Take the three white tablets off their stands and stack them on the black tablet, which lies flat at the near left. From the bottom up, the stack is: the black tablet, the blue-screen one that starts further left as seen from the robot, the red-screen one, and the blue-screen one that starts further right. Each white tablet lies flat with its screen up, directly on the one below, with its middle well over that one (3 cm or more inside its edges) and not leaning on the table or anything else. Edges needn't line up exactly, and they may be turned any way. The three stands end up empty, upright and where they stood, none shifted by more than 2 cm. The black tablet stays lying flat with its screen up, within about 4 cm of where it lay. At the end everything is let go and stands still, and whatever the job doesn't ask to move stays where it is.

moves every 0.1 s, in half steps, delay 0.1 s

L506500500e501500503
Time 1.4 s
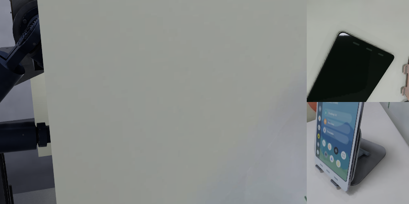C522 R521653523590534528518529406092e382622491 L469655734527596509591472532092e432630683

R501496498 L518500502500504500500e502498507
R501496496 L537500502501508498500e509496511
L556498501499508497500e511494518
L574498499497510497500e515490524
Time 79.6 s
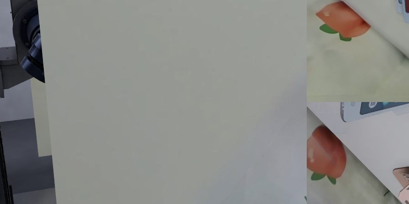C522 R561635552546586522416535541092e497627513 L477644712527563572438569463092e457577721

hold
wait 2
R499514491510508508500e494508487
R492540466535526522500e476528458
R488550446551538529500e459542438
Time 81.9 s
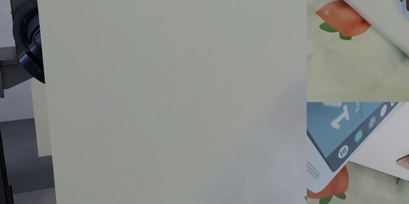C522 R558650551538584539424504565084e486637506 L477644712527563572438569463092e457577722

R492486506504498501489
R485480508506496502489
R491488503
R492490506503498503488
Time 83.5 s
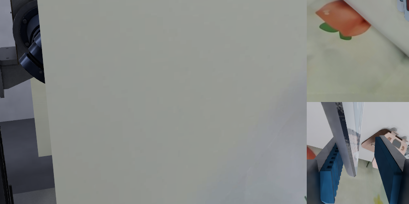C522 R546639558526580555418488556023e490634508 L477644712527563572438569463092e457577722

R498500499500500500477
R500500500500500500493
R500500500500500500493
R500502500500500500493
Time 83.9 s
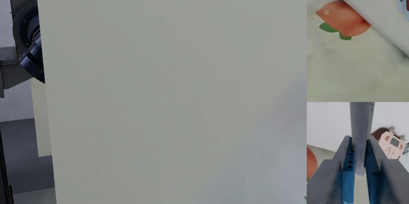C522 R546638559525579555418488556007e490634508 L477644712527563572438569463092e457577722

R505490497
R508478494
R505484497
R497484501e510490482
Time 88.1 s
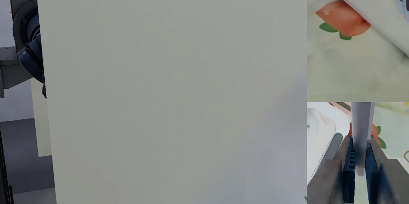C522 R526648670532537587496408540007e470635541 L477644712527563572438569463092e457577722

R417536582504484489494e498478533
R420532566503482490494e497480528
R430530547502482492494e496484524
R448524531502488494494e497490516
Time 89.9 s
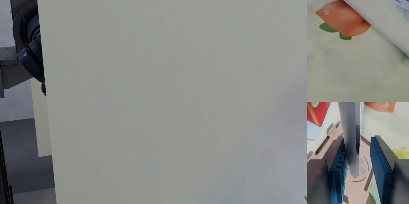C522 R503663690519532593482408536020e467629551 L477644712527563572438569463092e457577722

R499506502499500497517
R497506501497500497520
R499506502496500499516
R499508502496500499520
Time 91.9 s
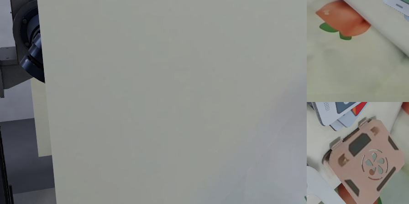C522 R506667685526554580468427560092e481618554 L477644712527563572438569463092e457577722

R505490491e524488491
R507480492
R506476494
R505476491
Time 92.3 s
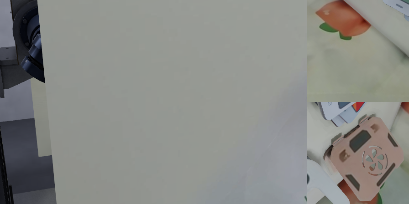C522 R506664684526554580468427560092e484617552 L477644712527563572438569463092e457577722

R504488495
hold
hold
hold
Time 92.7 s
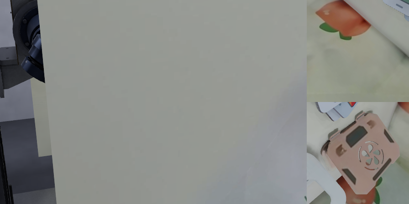C522 R506662683526554580468427560092e487616551 L477644712527563572438569463092e457577722

hold
R504458506502500492500e510488501
R513380513506498481500e530464504
R513368511509498480500e533460502
R505436504505500491500e517480499
R503488499
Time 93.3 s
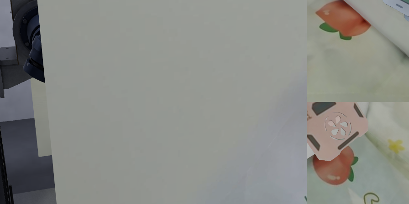C522 R508641685531547583460428556092e491610551 L477644712527563572438569463092e457577722

hold
hold
hold
L479508501501502509500e501500498
L425524511509508530500e502502494
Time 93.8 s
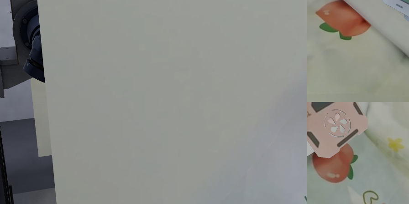C522 R509641685531547582460428557092e491610551 L476644712526564572437568463092e457577722

L364532530516512554500e501506490
L326520549522514568500e501506490
L322496562527514572500e502508488
L351474563526510561500e501508490
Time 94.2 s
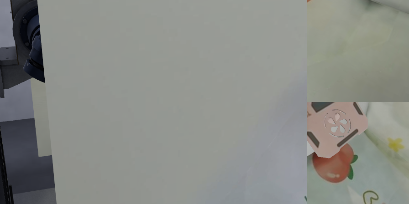C522 R509641685531547582460428557092e491610551 L446649720507560580411540478092e457578720

L408474544517504537500e500504494
L467488517506502513500e501500498
L495498503
hold
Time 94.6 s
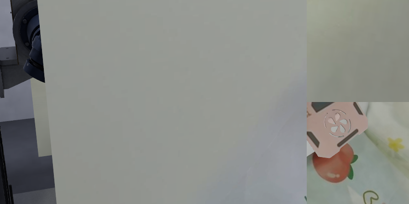C522 R509641685531547582460428557092e491610551 L429645728497552585403520484092e457579719

hold
hold
hold
hold
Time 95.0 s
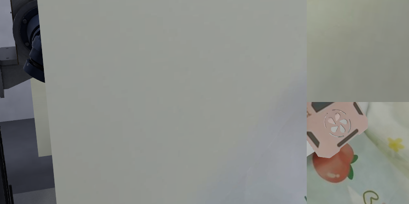C522 R509641685531547582460428557092e491610551 L429645728497552585403520484092e457579719

hold
hold
hold
hold
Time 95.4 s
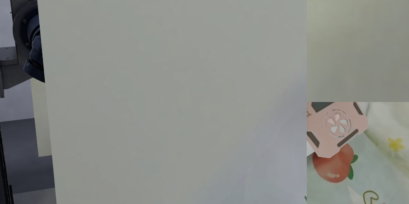C522 R509641685531547582460428557092e491610551 L429645728497552585403520484092e457579719

hold
hold
hold
hold
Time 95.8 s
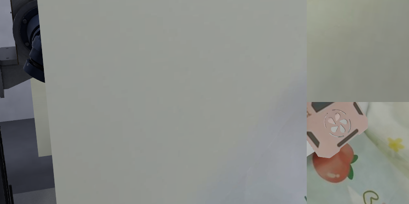C522 R509641685531547582460428557092e491610551 L429645728497552585403520484092e457579719

done
